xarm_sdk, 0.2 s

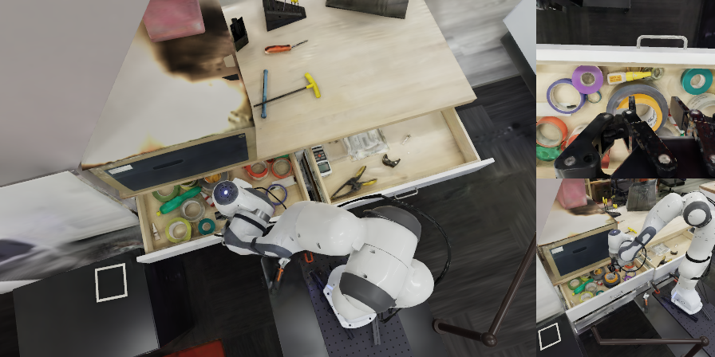R 358 328 68, 0 -1 -100, -1 100 -1, 45. Camera 115 285 1269, 27 -9 -96, -29 -96 0
arm.set_servo_cartesian([357.6, 328.4, 67.9, -179.4, 0.2, -179.4])
arm.set_gripper_position(435)

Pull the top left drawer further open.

arm.set_servo_cartesian([362.4, 354.3, 2.8, -180.0, -0.4, -180.5])
arm.set_gripper_position(429)
